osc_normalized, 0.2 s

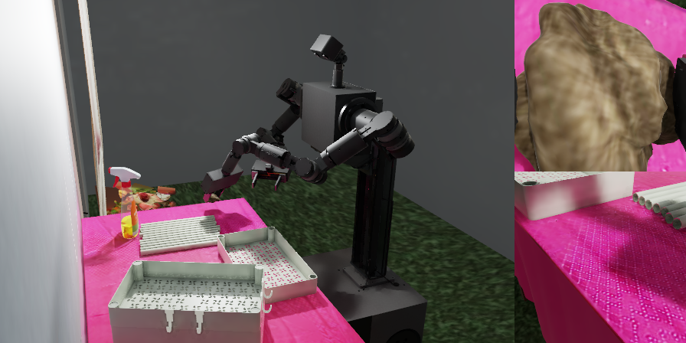R 303 -12 105, 56 80 -20, 82 -57 1, 86. L 513 -69 62, 24 -51 -82, -90 -43 0, 53. Camera 943 1682 825, -32 -88 -34, -94 34 0

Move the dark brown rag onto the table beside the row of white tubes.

[0.000, 0.000, 0.000, 0.000, 0.000, 0.000, -1.00, -0.005, -0.002, 0.000, 0.000, 0.000, 0.000, -0.15]
